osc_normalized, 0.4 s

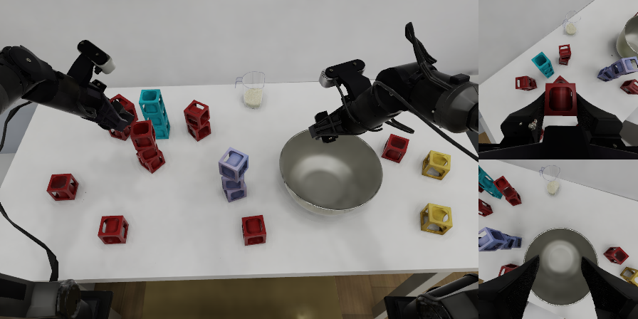R 323 -174 189, 45 19 -87, 36 -93 -2, 68. L 349 248 209, 45 -33 -83, -63 -77 -4, 45. Camera -123 0 695, 59 2 -81, 1 -100 -2

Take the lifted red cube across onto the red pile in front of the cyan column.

[0.001, -0.019, -0.010, -0.013, -0.021, -0.007, -0.36, 0.000, 0.018, -0.009, -0.024, 0.007, -0.007, 0.61]
